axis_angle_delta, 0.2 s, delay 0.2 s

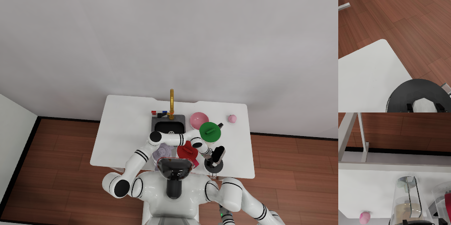R 29 -273 167, 82 8 -56, -9 100 0, 51. L 171 -257 181, -19 -46 -87, -86 51 -8, 41. Camera -23 16 1345, 42 2 -91, 5 -100 0

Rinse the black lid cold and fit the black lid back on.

right position: 0.0 0.0 0.0; rotation: -0.28 -0.69 0.67 0.1; gripper: 5.2
left position: 0.4 -0.2 -0.9; rotation: 0.53 0.82 0.21 3.7; gripper: 0.0
